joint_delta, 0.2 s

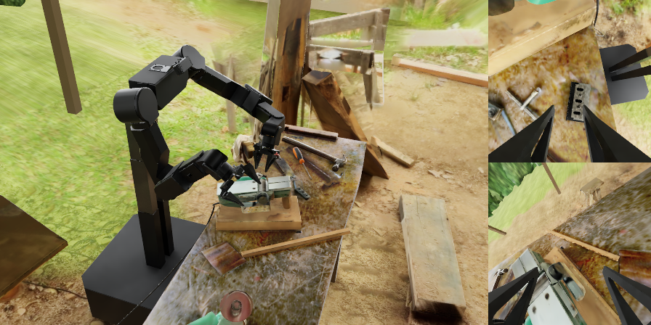R joints -14 -7 -8 -121 -3 -19 81, 441 -236 201, 80 -1 -61, -32 -86 -40, 99. L joints 41 -35 -54 85 50 -62 -57, 378 102 67, -9 -51 -86, -98 18 0, 44. Camera 862 -1469 1219, -28 78 -56, 94 34 0

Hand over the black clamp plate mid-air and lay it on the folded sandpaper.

L487495522507500579492501
